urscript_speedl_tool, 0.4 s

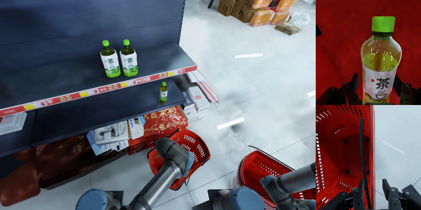R 766 1082 95, 10 99 13, -60 16 -78, 42. L 199 1473 429, -27 96 -1, 33 8 -94, 70. Camera 1517, 2 78 63, 100 -3 0

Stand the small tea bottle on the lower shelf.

speedl(in_tool([0.000, 0.000, 0.000, 0.00, 0.00, 0.00]), a=5) # right
rq_move(133) # right
speedl(in_tool([0.001, -0.002, 0.001, 0.01, 0.00, -0.02]), a=5) # left
rq_move(209) # left
